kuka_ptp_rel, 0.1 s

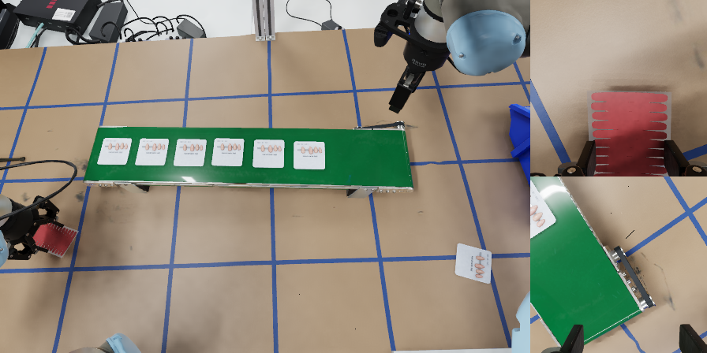R joints 86 -73 88 -106 -90 -59, 612 -290 210, 0 1 -100, 82 -57 -1, 83. L joints -50 -95 -134 -42 89 -28, 383 524 38, 0 0 -100, 93 -37 0, 60. Camera 173 -22 811, 41 4 -91, -2 -100 -5

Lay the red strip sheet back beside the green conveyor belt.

R: GRIP(82.7)
L: PTP_REL {A1 -0.02, A2 -0.95, A3 -0.29, A4 1.26, A5 0.00, A6 0.00}
L: GRIP(49.0)
